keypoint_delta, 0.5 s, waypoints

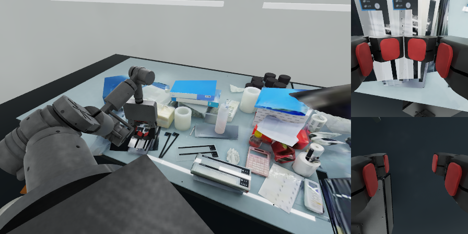R 486 895 -198, 13 99 11, 64 0 -77, 106. L -192 763 744, 0 100 1, 98 0 -22, 0. Base. Head 50 39. Camera 768, 0 61 79, 100 0 0

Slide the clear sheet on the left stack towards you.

R500499500500500501499501500 L501500494500500500500500501 B500500500 E500500
